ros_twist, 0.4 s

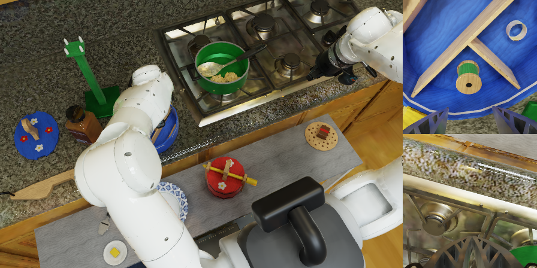R 404 -391 209, 37 -7 -93, -19 97 -15, 0. L 582 109 73, 38 -2 -93, 5 100 0, 42. Camera 1 194 977, 42 -20 -89, -43 -90 0

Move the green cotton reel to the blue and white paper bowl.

right_twist: {linear: {x: 0.000, y: 0.000, z: 0.000}, angular: {x: 0.00, y: 0.00, z: 0.00}}
right_gripper: {position: 0.000}
left_twist: {linear: {x: 0.000, y: 0.002, z: -0.081}, angular: {x: 0.00, y: 0.00, z: 0.00}}
left_gripper: {position: 0.042}
